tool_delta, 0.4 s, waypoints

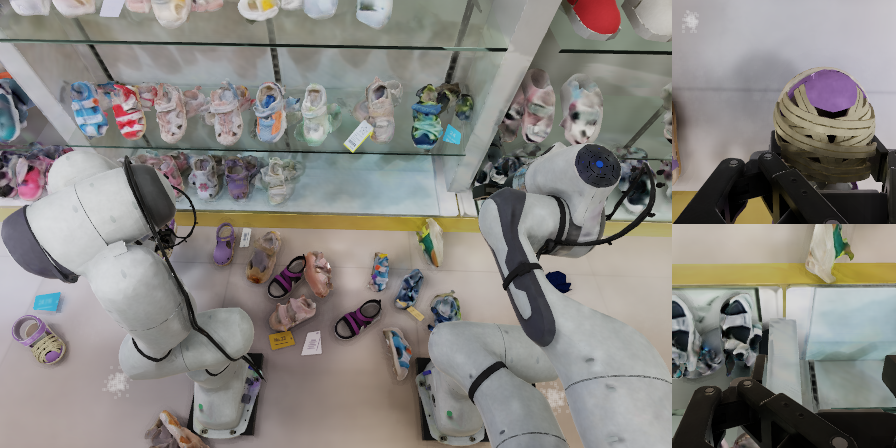R 387 703 529, 1 87 48, -100 0 3, 88. L -551 1023 574, 1 100 8, -100 1 1, 62. Camera 1108, 0 84 54, 100 0 0

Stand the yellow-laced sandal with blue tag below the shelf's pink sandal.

R500500500 L492510547499500501460
